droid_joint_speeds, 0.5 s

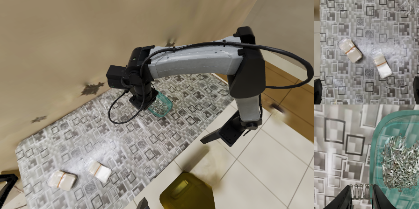R joints 42 128 114 -74 1 32, 332 -18 92, 3 1 -100, 17 -99 -1, 23. L joints 14 78 98 -84 6 12, 275 357 309, 44 0 -90, 0 -100 0, 98. Camera 129 85 545, 35 -29 -89, -64 -77 0

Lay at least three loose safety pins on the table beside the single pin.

[0.17, 0.43, 0.44, -0.02, 0.01, 0.17, 0.79, 0.00, 0.00, 0.00, 0.00, 0.00, 0.00, 0.00]
